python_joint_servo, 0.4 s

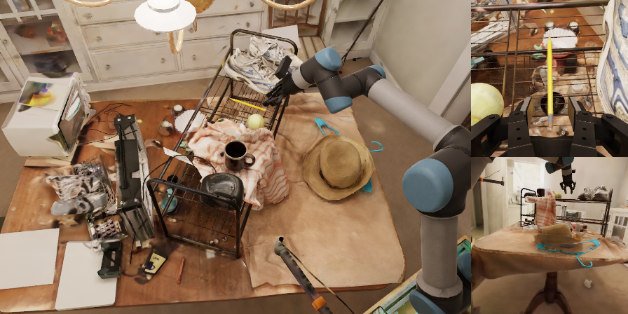R joints -182 -60 65 -127 -67 -32, 815 205 379, 49 38 -78, 60 -80 -1, 40. Camera 71 811 1280, 51 -32 -80, -53 -85 0
arm.servo_j([-3.174, -1.047, 1.132, -2.209, -1.163, -0.563])
arm.gripper.move(0.040)

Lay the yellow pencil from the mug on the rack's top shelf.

arm.servo_j([-3.175, -1.051, 1.127, -2.206, -1.163, -0.565])
